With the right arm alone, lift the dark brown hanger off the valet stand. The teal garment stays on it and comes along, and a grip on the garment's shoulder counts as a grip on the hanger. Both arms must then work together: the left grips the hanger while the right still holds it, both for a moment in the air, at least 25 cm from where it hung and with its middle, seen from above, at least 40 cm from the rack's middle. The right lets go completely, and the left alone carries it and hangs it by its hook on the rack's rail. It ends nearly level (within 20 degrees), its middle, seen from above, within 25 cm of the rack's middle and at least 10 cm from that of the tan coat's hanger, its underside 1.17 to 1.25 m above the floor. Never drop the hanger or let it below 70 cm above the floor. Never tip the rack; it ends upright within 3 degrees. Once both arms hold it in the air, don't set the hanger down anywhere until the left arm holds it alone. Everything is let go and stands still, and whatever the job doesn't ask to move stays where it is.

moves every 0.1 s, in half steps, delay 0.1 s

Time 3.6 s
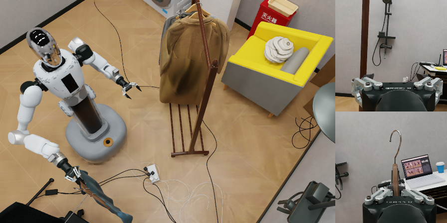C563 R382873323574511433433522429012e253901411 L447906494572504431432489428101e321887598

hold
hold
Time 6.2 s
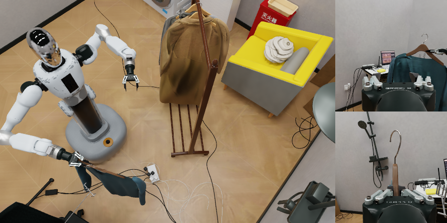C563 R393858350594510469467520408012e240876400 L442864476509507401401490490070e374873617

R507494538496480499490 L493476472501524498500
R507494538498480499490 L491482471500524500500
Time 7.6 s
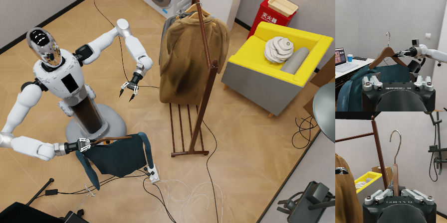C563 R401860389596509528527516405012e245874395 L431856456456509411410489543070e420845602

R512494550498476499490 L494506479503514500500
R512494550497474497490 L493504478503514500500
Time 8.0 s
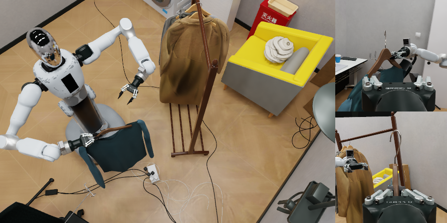C563 R403860401588509546545514412012e253877393 L429856451446509416416489553070e428835594

R515496556498472499490e547498477 L485506471503514500500
R515494556497472497490e551492476 L478504465502514501500
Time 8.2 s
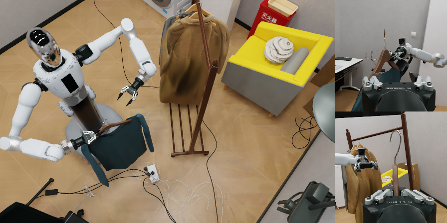C563 R404861407583509555554514417012e258878391 L427857448442510419419489557070e432830589

R515494556497472497490 L473506458500512500500
R518496556498474499490 L470506458501508498500
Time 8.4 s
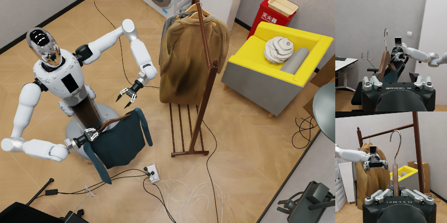C563 R405861414577510564562513423012e263878389 L424857444438510422422489561070e435827583

R516496546498478499490 L475506465
R514494536498482499490 L477504475
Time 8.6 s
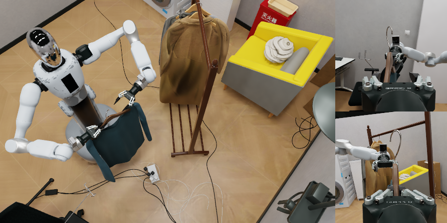C563 R406861420570510571569513429012e269878387 L422858440436511424423489563070e437824579

R510494519498490499490 L482502484
R512494513500496497490 L483500485
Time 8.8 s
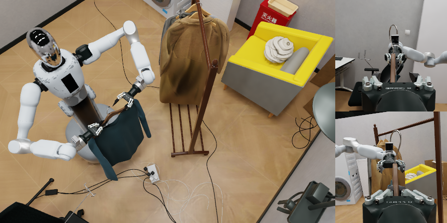C563 R407861424566510575574512433012e273879387 L420858438436511424423489563070e438823577

R514496512e512488492 L486500485
R515494513501498498490e511486491 L485502487
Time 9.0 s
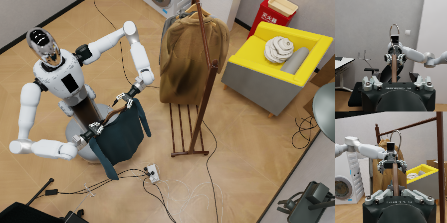C563 R408861426565510575574512434012e274879386 L419858437436511424423489563070e439823576

R509492511 L488502489
R509492508498498499490 L488500489
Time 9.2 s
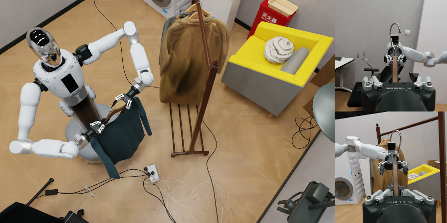C563 R409861428564510576575512435012e275878386 L418858436436511424423489563070e439822575

R511492509 L488500489
R511492509 L488500489
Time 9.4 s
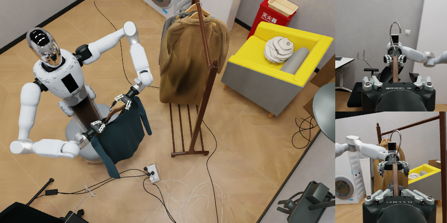C563 R410861429564511577576512436012e276878385 L417859434436511424423489563070e439822574

R510494506501500498490 L489500491
R505494504e505490494 L491500495
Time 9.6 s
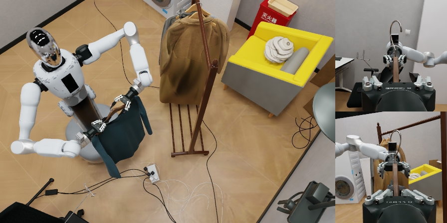C563 R411861430563511577576512436012e277878385 L416859433436511424423489563070e440822573

R504494498e501488493 L496498499
R501494493
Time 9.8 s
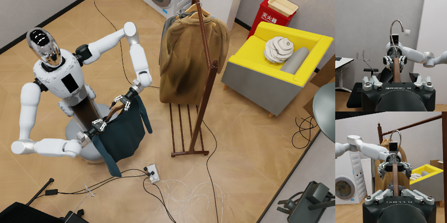C563 R412861431563510577576512436012e278877385 L416859433436511424423489563070e440822573

R502494491
R502492491
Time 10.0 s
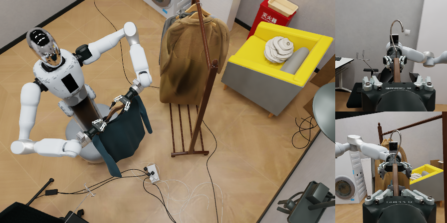C563 R412861431563510577576512437012e278877385 L416859433436511424423489563070e440822573

R501492493
R501492493
R501492493
R501492493
R501492493
R501494493
R502496494
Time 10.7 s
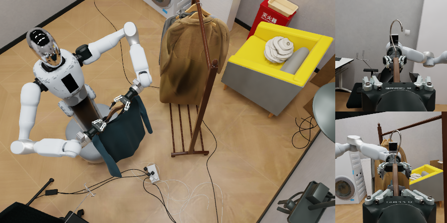C563 R412861431563510577576512436012e277877385 L415859433436511424423489563070e440822573

R501498496
R500496497
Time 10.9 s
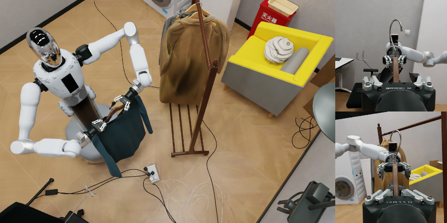C563 R412861431563510577576512436012e277877385 L415859433436511424423489563070e440822573

hold
hold
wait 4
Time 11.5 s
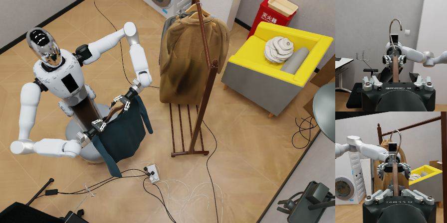C563 R412860430563510577576512436012e277876385 L415859433436511424423489563070e440822573

hold
L498496499500500500460
L498492499500500500460
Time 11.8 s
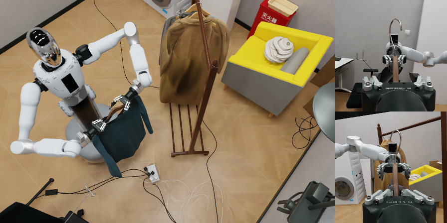C563 R412860430563510577576512436012e277876385 L415858433436511424423489563066e440822573

L500494497500500500460
L501500498500500500460
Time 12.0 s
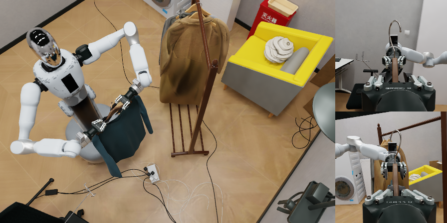C563 R412860430563510577576512436012e277876385 L415857433436510424423489563036e440822573

L500502500500500500470
L501502498502500501483
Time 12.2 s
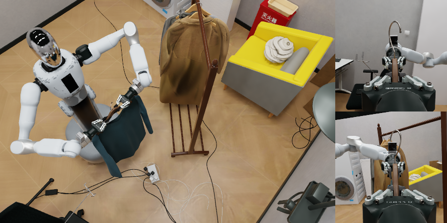C563 R412860430563510577576512436012e277876385 L415857433436510424423489563014e440822573

L501502498502498501488
L501502498500498500488
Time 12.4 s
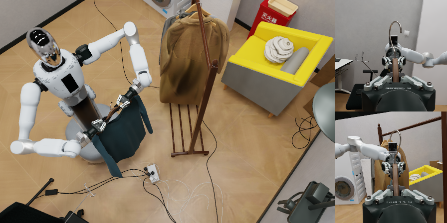C563 R411860431563510577576512436012e277876385 L415857433436510424423489563012e440822573

L501502498500498500488
hold
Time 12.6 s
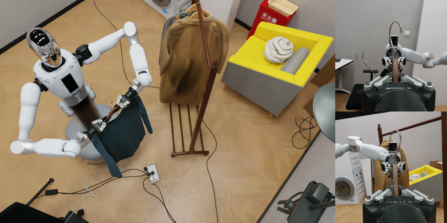C563 R411860431563510577576512436012e277876385 L415857433436510424423489563012e440822573

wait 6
R502500501500500500540 L502502501
R502498501500500500540 L503502503
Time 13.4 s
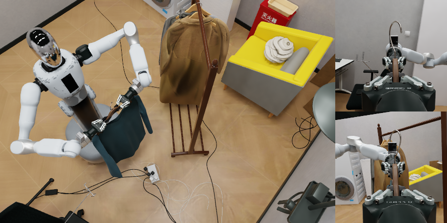C563 R412860430564510577576512436015e277876384 L415857433437510423423489563012e440822573

R491484495500502500540 L517500520500498500490
R482472487499504502533 L532498536500494500490
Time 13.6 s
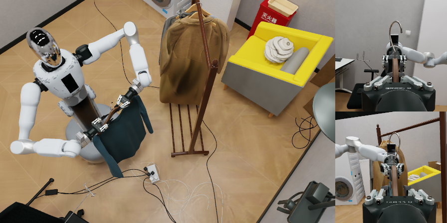C563 R412859430564509576575511435044e277876384 L416858433437510423423489562012e439822574

R473458479499508502520 L547494547500486500490
R470450476499510502510 L551490551500482500490
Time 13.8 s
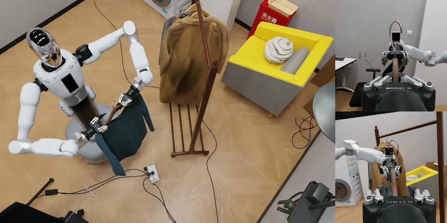C563 R411855427567509574573511433064e275875384 L420858438439511421420489560012e437825579

R476464484499506502500e464464492 L537490540499486502490
R475462483500506500500e463458494 L536488535499484502490
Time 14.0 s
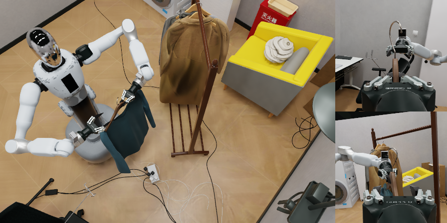C563 R408850424570509571570511430070e271872384 L425858442445511417417489554012e433829586

R472460478499510502500 L544486538500480500490
R476470484499508502500 L535486530500484500490
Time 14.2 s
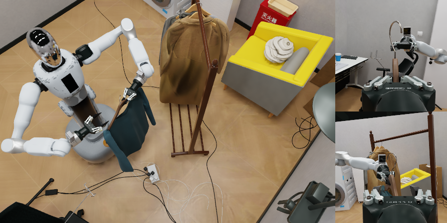C563 R406845421572509569568512428070e267868383 L429857446450511414414488549012e430833591

R489488501 L533482529497484500490
R496506507 L542480537498478499490
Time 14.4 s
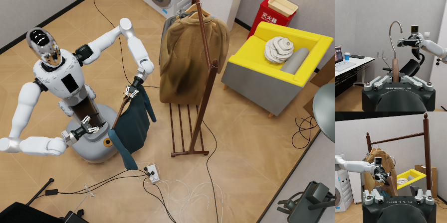C563 R405842420574509567566511425070e265866383 L433857449455511411411488543012e426838597

R496508507e493478496 L536484529499484502490
R496508507e491474495 L532480528497484500490
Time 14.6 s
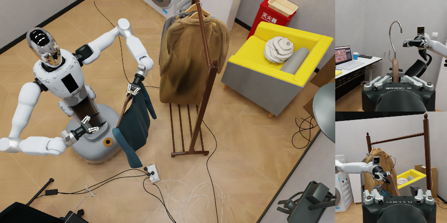C563 R404842420574509567566511426070e264865383 L437856453463511408408488536012e421844601

R496512505 L544482538498478499490
R496510507 L543484536498480499490
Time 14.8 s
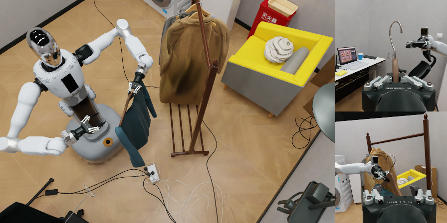C563 R404842420574509567566511425070e263863383 L441855456469512406405488530012e418848604

R498508506 L538480533498480499490
R498508506 L546480538500476500490
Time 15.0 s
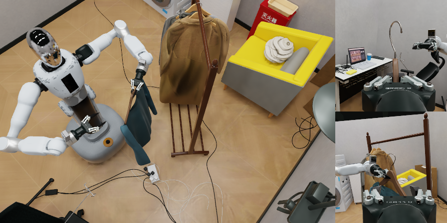C563 R404842420574509567566511425070e263863383 L446854459476512404403489523012e413854607

R498510506e495482496 L551480542499476502490
R496510505e494480498 L551480542498478499490
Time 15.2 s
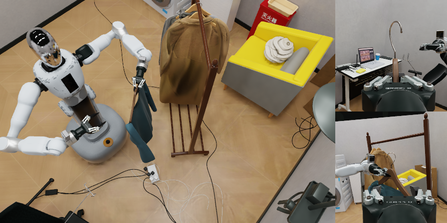C563 R405842420574509567566511426070e263862382 L451853463485512402402488514012e408859609

R495510503 L554480545498476499490
R496508505 L554480545498474499490
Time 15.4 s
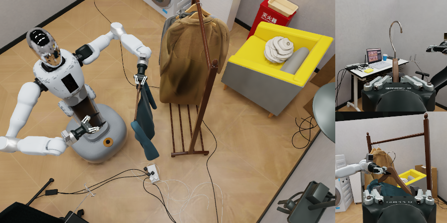C563 R404842420574509567566511426070e263861382 L457851468493512401401488505012e404863610

R498508506 L552480543498476499490
R498508506 L552482543500476500490
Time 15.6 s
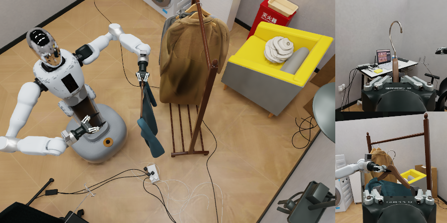C563 R404842420574509567566511425070e263860382 L463850472503512401401489496012e401866611

R498508506 L557482545500476500490
R496508507e497484497 L534488528498486499490e485488511
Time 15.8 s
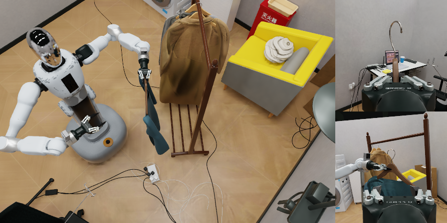C563 R404842420574509567566511425070e263860382 L467849476510512401401488489012e398868611

R496510507e495484496 L534488528498486499490e487482512
R496508502 L548488537500482500490
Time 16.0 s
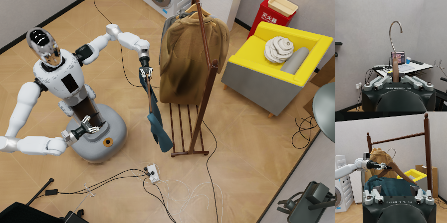C563 R404842420574509567566511426070e262859382 L472847480517512402402489482012e396868612

R497506503 L558484546500478500490
R497504503 L540488530499486502490
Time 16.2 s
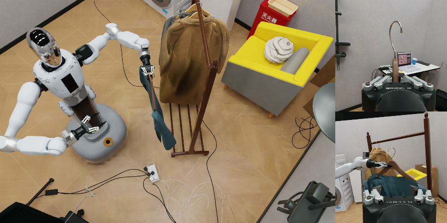C563 R404842420574509567566511426070e262858382 L477846483524512404404489475012e395867613

R497504503 L539486529499486502490e493484508
R497504503 L550484536500482500490e494480510
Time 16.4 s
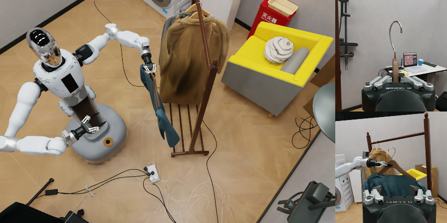C563 R404842420574509567566511426070e262858382 L481846487529512405405488469012e394867613

R497506503 L562482544501480498490
R497504503 L539486529498488499490
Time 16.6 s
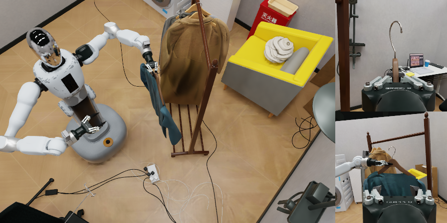C563 R404842420574509567566511426070e262858382 L487844490536512407408489463012e393865614

Re497486497 L539488529497488500490
Re497484497 L552484535498484499490e500480506
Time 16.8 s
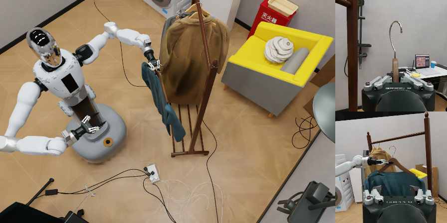C563 R404842420574509567566511426070e262858382 L490844493539512409409489460012e393865614

L564480546500480500490e502474507
L540486527500488500490
